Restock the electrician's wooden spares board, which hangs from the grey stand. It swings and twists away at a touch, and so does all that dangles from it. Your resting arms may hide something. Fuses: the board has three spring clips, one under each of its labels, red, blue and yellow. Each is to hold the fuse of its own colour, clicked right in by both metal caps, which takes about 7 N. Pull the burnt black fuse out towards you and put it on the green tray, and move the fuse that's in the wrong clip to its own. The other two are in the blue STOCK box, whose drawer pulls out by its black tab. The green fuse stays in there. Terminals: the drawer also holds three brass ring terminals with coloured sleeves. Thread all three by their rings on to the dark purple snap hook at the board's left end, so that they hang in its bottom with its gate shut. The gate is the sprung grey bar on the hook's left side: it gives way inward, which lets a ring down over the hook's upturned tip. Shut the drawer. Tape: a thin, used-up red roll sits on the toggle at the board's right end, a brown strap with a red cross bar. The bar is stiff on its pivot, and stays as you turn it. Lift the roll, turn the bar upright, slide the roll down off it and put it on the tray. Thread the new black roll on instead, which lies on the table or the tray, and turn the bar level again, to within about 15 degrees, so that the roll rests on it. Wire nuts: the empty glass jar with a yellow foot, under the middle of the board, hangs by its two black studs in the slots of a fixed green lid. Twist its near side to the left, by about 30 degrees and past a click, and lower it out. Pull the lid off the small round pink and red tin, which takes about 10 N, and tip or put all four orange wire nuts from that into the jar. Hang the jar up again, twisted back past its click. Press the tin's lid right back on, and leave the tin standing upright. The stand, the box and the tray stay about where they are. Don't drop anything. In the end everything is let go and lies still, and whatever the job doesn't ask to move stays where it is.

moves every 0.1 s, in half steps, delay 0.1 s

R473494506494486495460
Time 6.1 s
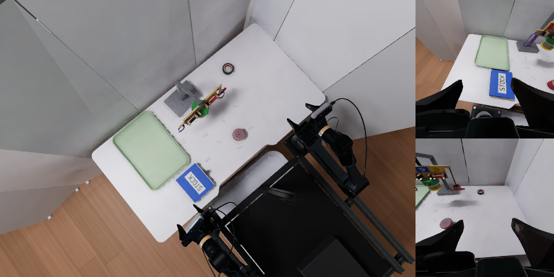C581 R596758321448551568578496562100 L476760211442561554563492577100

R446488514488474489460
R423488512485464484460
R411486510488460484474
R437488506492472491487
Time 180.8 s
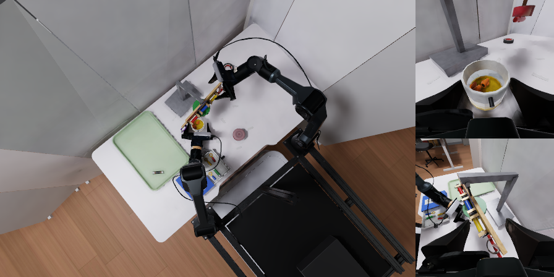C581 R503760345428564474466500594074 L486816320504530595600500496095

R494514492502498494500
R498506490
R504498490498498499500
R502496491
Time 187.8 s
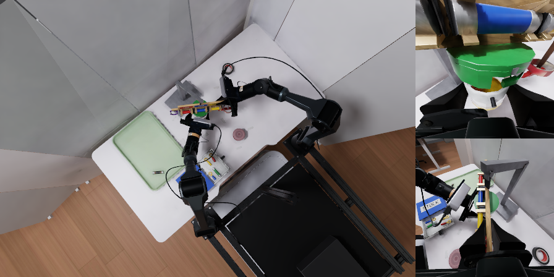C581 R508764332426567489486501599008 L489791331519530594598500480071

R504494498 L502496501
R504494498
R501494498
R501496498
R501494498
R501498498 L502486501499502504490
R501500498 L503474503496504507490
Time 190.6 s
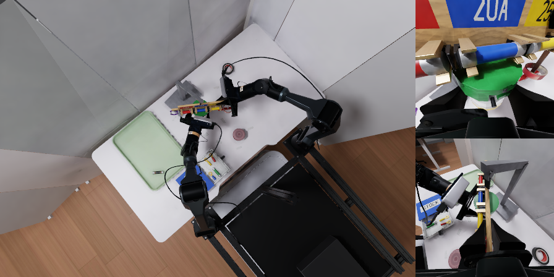C581 R508764332426567489486500599008 L490785331520532592597503478071

hold
L500506500
L500508500
L500508500
L500508500
L500508500
L500506500
L498506499
L500506500
L499496502502500504490
L497486503503500508490
L500482503502502510490
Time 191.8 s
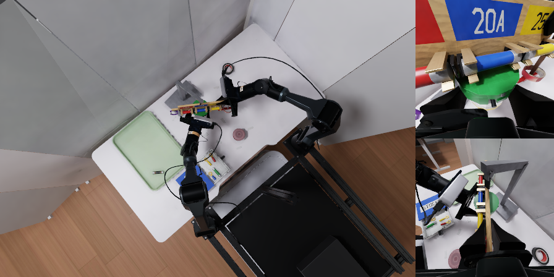C581 R508764332426566489486500599008 L490784332520532593597504477071

L500480503502502510490
L501492498500490506490
L502498494500478500490
L502498494501470498490
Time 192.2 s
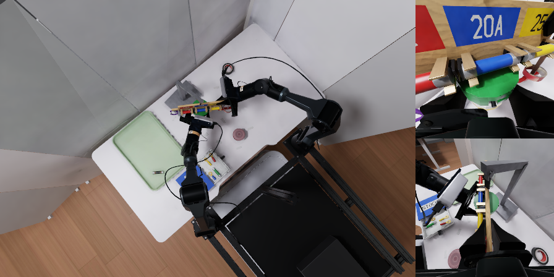C581 R509764332426566489485500599008 L490783332515533593598506482071

L501498496503468500490
L500492497504466501490
R498500496493504499492 L493486499506466500490
R495500493490506499492 L492488503506464500490
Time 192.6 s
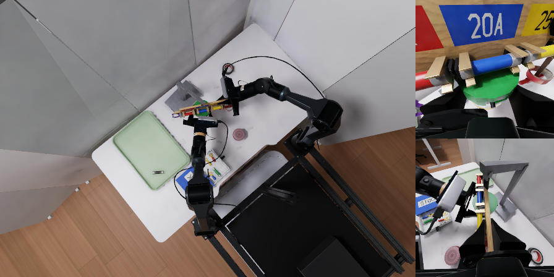C581 R510764333427567489482496598008 L491784331500532595600509498071

R494500495492506501492 L491490508507462495490
R495500496492506501492 L492488506508462494490
R494500495492506501492 L490486505508462494490
R494502495490508499492 L489484504509460492490
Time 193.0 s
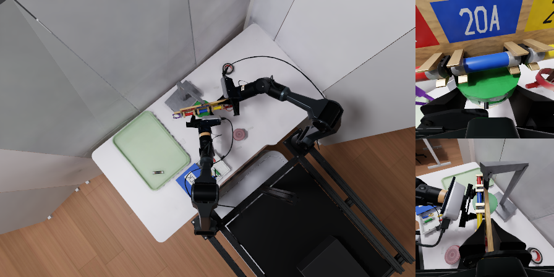C581 R510764333427567489481495598008 L491785331483532593598511514070

R492502493489508501492 L488484505509460492490
R491502495486510501492 L486482504511470494490
R490502494486510501492 L487482502511480494490
R490502494486510501492 L486480498509492489490
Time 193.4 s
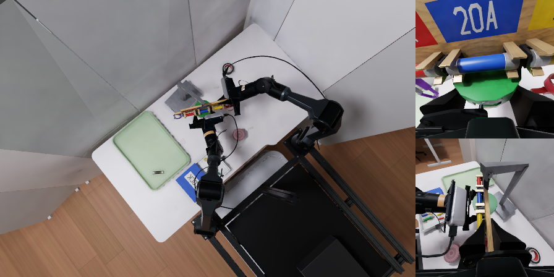C581 R511763333427568489480494598008 L491786332472532591596512525071

R490502494486510501492 L483482495508500488490
R490502494486510501492 L484482497508500488490
R490502494489508501492 L490482499508498491490
R491504495492506501492 L490484499508494491490
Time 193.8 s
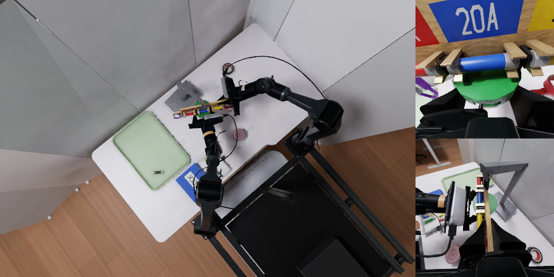C581 R510763333427567489482496598008 L490785332474532591597511523071

R493504496492506501492 L487486499507494492490
R493504496492504501492 L487486499507494492490
R493504496492504501492 L487486499508494491490
R494504495492504501492 L489486498508494491490
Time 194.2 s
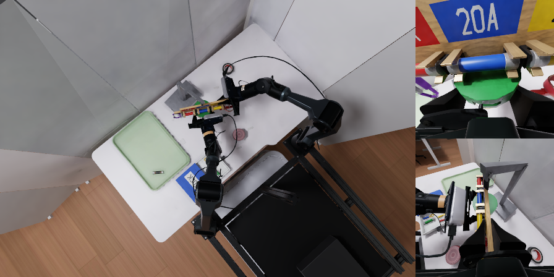C581 R510763333427567489482496598008 L490785332475531591597511523071

R494504495492504501492 L489486498507492492490
R494504495493504499492 L489486498507492492490
R494504495493504499492 L489486498507492492490
R494504495492504501492 L489486498507492492490
R494504495492504501492 L489486498507492492490
R494504495493504499492 L489486498507492492490
R494504495493504499492 L489486498507492492490
R494504495492504501492 L490486499507494492490
R494504495492504501492 L490488499507494492490
R494504495493504499492 L490488499505494494490
R494504495493504499492 L490488499505494494490
R494504495492504501492 L490488499505494494490
R494504495492504501492 L490488499505494494490
R494504495493504499492 L490488499505494494490
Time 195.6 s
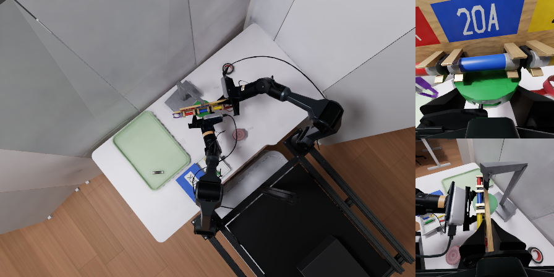C581 R510763333427567489482496598008 L490785332475531591597510523071

R494504495493504499492 L490488499507494495490
R493504496492504501492 L493490499505496497490
R493504496493504499492 L494490500
R493504496493504499492 L494490500
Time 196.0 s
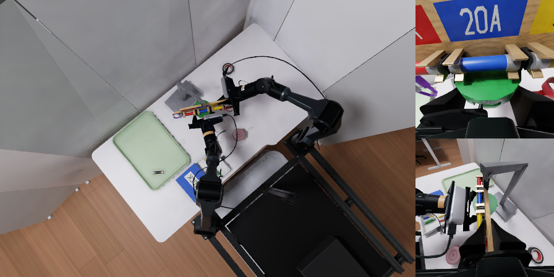C581 R510763333427567489482496598008 L491785332474532591597507525071

R493504496492506501492 L494490500
R493504496493504499492 L494490500
R493504496493504499492 L494490500
R493504496493504499492 L494490500
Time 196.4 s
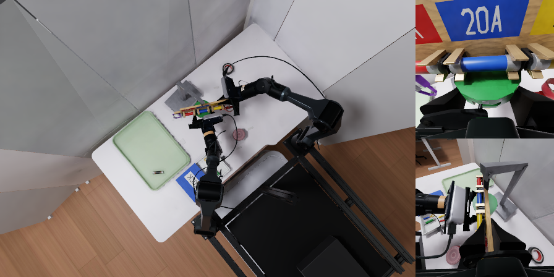C581 R510763332427567489482497598008 L491785332474532591597507525071

R493504496493504499492 L494492500
R493504496494504500492 L494492500
R493504496494504500492 L494492500
R494504498494504500492 L494492500
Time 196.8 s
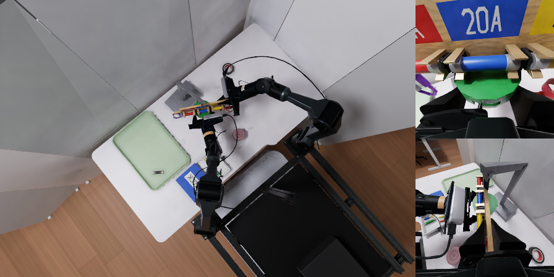C581 R510763332427567489483497598008 L491785331474531591597507525071

R494502498494504500492 L493494499501508498490
R494500498494504500492 L494494498501514496490
R494500498 L494496498501520493490
R496502499 L497500500500524494490
L497502500500524494490
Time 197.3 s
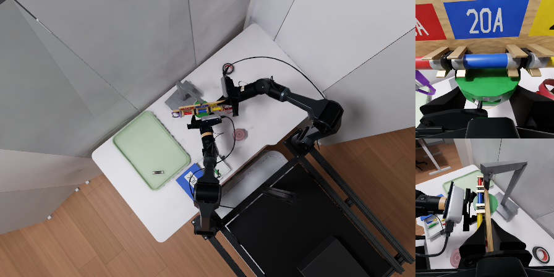C581 R509763331426566488487503599008 L490784331483531594598502517071

R499504504506496500492 L497504500498524496490
R499502507508494499492 L496504499496518502490
R499502507508494499492 L493504499496512505490
R498502506508494499492 L493502499496506507490
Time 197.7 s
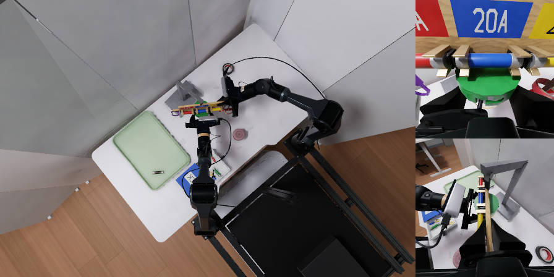C581 R509763331426566488487504599008 L491784331493530595600496509071

R498502506508494499492 L491498498495504509490
R498502506508494499492 L490492502496502510490
R498502506510494501492 L488488505499502510490
R498502506510494501492 L486482507501502511490
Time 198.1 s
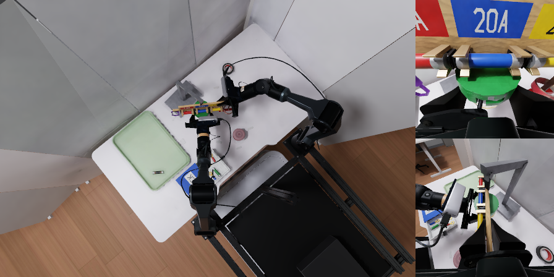C581 R509763331426566488488505599008 L491784331493531595600496508071

R499502507511494499492 L485480508501500511490
R499502507510494501492 L489486506499502510490
R499502507510494501492 L495492506499502510490
R499504507511494499492 L496494505501504508490
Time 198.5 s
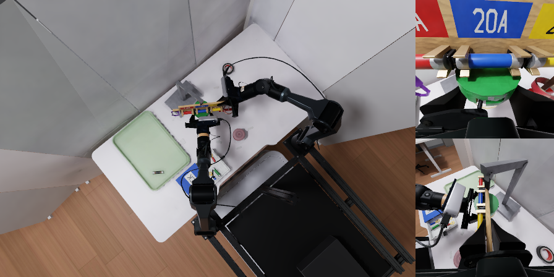C581 R509763331426566487488505599008 L491784331493531595600497508071

R498502506511492499492 L496492505501504508490
R499502507510494501492 L495492506501502508490
R499502507510494501492 L495492506501502508490
R499504507511494499492 L495492506501504508490
R498502506511492499492 L495492506501504508490
R499502507510494501492 L495492506501502508490
R499502507510494501492 L495492506501502508490
R499504507511494499492 L495492506501504508490
R498504506511492499492 L495492506501504508490
R499502507510494501492 L495492506501502508490
R499502507511494499492 L495492506501502508490
R499502507511494499492 L495492506501504508490
R499502507510494501492 L495492506501504508490
R499502507510494501492 L496506505499504507490
R499504507511494499492 L499522502499504507490
R498504506511492499492 L497532503499504507490
R499502507510494501492 L499544502498504509490
R499502507508494499492 L498560506495502509490
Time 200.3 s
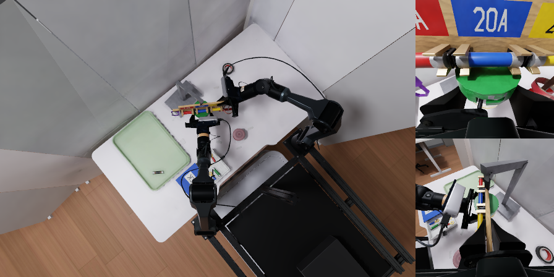C581 R509763331426566488487504599008 L491784331493528596600497508071

R498502506508494499492 L495576509495498509490
R499502504506496500492 L495602509491492508490
R497502503 L495630509483488507490
L496628502478490507490
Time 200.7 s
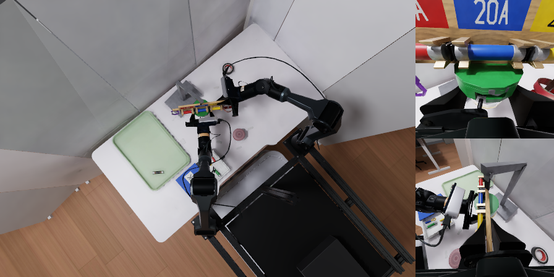C581 R509763332426566489486500599008 L490788334488518598599496513071

L496630499473490506490
L508620499476494509490
R497502503504496498492 L517614499478498510490
R497502503 L525598495478504510490
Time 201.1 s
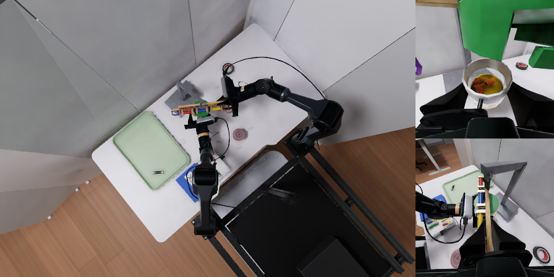C581 R509763332426566489487502599008 L485799335476520595597494525071

R497502503 L528592495476508509490
R499502504 L528588495476510506490
R499502504 L529588494478510504490
L532588494476512506490
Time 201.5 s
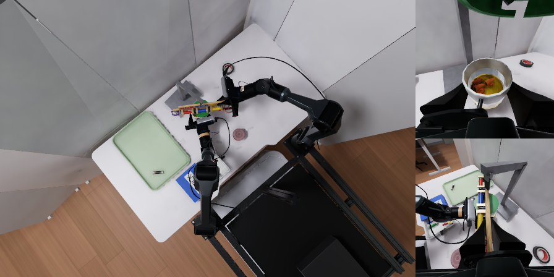C581 R509763332426566489486502599008 L484804335474520595596494527071

L535586493478514507490
L536582495478514507490
L536578495478516507490
L530572489475514507490
